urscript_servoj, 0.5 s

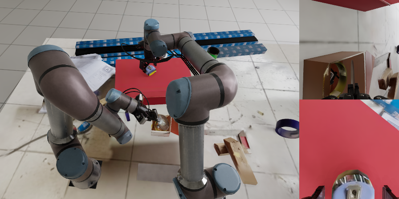R joints 110 -58 71 -104 -90 154, 621 45 174, 1 1 -100, 73 -69 0, 87. L joints 42 -72 146 -207 -124 122, 299 -33 94, -4 -79 -61, -3 -61 79, 3. Camera -153 -9 939, 57 4 -82, 9 -100 2
servoj([1.9125, -1.0155, 1.2470, -1.8193, -1.5652, 2.6812]) # right
rq_move(2) # right
servoj([0.7340, -1.2517, 2.5480, -3.6135, -2.1600, 2.1315]) # left
rq_move(247) # left

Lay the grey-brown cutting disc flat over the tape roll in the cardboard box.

servoj([1.9127, -1.0142, 1.2495, -1.8230, -1.5652, 2.6820]) # right
rq_move(123) # right
servoj([0.7498, -1.2660, 2.5591, -3.6000, -2.1697, 2.1466]) # left
rq_move(204) # left
